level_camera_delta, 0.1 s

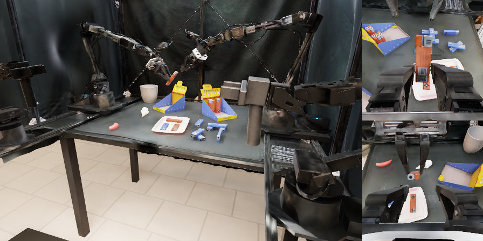R 17 88 1050, -74 61 29, 38 1 92, 45. L -57 135 1058, 73 62 -28, -32 -6 -95, 24. Camera 350, 0 32 95, 100 0 0

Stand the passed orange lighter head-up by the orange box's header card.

R492487493502496505501 L507485506499499494477
